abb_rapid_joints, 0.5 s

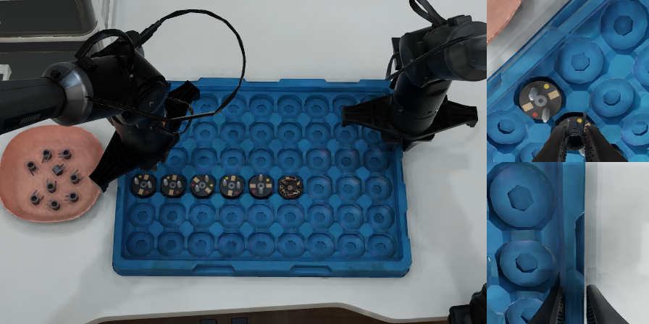R joints 10 106 -45 -3 31 20, 271 -249 30, 1 0 -100, -9 -100 0, 12. L joints -45 111 -62 7 44 -95, 252 70 68, 2 -1 -100, 69 -72 3, 10. Camera -160 -11 970, 40 -3 -91, -8 -100 0
T_ROB_R: MoveAbsJ [9.5,106.4,-44.6,-3.3,31.5,20.0], vmax, fine, tool0;
T_ROB_R: g_MoveTo 11.8;
T_ROB_L: MoveAbsJ [-45.0,111.5,-61.9,7.0,44.3,-95.4], vmax, fine, tool0;
T_ROB_L: g_MoveTo 10.3;

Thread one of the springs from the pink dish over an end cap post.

T_ROB_R: g_MoveTo 0.0;
T_ROB_L: MoveAbsJ [-47.9,113.7,-65.2,6.5,46.0,-99.4], vmax, fine, tool0;
T_ROB_L: g_MoveTo 4.3;
